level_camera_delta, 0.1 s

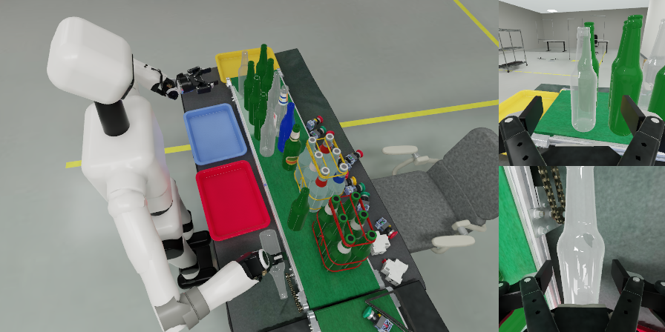R 85 1153 337, 35 90 26, -89 41 -19, 75. L -153 985 1128, 91 0 41, 41 0 -91, 88. Camera 1215, 0 84 55, 100 0 0

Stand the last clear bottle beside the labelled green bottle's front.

R512523500499500500499 L500500500500500500501
